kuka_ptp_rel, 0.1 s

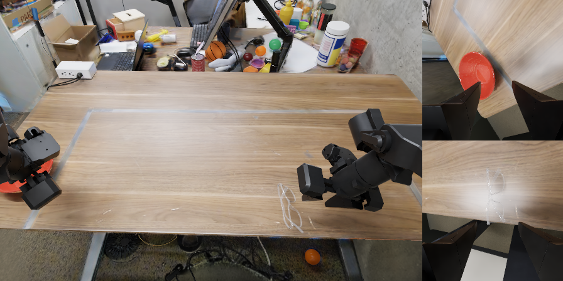R joints -1 97 75 -61 -20 3, 330 -198 111, 13 34 -93, -2 -94 -35, 58. L joints 28 97 77 -36 0 74, 383 460 144, 48 27 -83, -57 -63 -53, 45. Camera 21 38 641, 68 1 -73, 1 -100 0

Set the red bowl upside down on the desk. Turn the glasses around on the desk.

R: PTP_REL {A1 0.05, A2 0.27, A3 -0.13, A4 -0.12, A5 -0.18, A6 -0.08}
R: GRIP(59.8)
L: PTP_REL {A1 1.67, A2 1.57, A3 0.56, A4 0.02, A5 0.09, A6 4.29}
